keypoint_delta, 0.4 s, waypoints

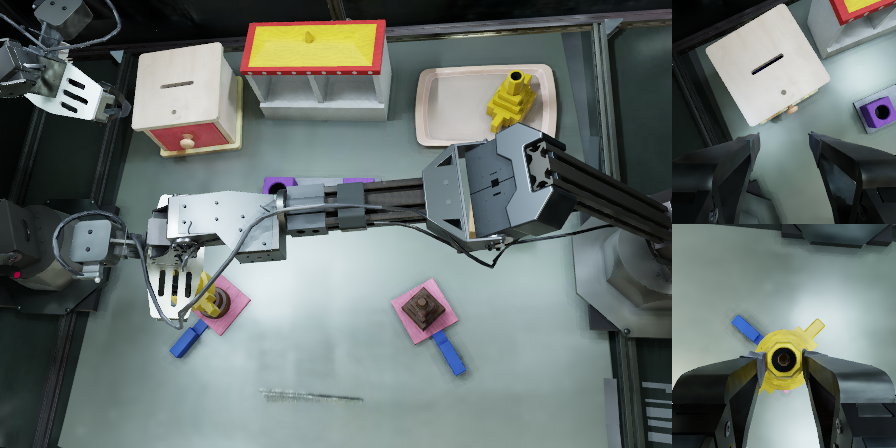R -349 688 196, -49 87 -1, -1 0 100, 24. L -438 622 438, 21 90 37, 87 0 -49, 40. Camera 854, -17 92 35, 98 18 0

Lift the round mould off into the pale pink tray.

R597444556494499553516499526 L500500500504500498496500502
